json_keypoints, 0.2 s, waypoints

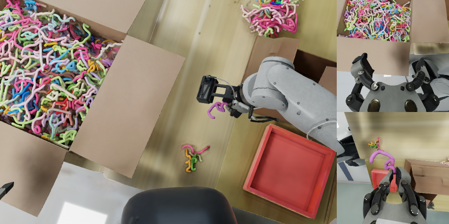R 427 -175 261, 3 24 -97, 95 -31 -4, 6. L 247 455 331, 75 -29 -60, -35 -94 2, 121. Camera 186 4 1259, 22 -1 -98, -2 -100 0
{"right": {"points": [422.5, -203.8, 377.9, 414.2, -171.2, 261.9, 438.8, -179.3, 260.8]}, "left": {"points": [157.9, 489.6, 402.5, 222.7, 388.8, 332.0, 272.1, 520.4, 329.3]}}

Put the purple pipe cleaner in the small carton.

{"right": {"points": [425.0, -208.5, 390.8, 422.4, -176.4, 274.7, 441.3, -183.1, 274.2]}}
